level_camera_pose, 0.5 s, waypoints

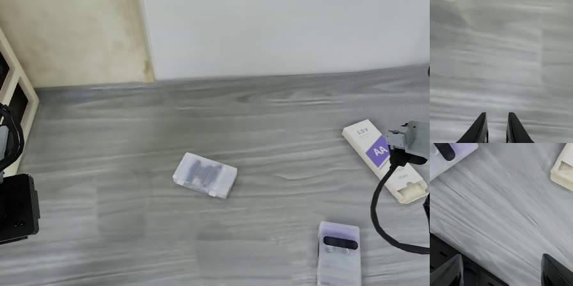R 278 430 223, 1 100 -1, 65 0 76, 60. L -257 429 223, -9 91 41, 97 -1 22, 17. Camera 551, -2 79 62, 100 2 0
R570608306501600499565500576060 L436607306491591541597499522017

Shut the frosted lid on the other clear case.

R569608306501600499565500576060 L436607306491591541597499523018
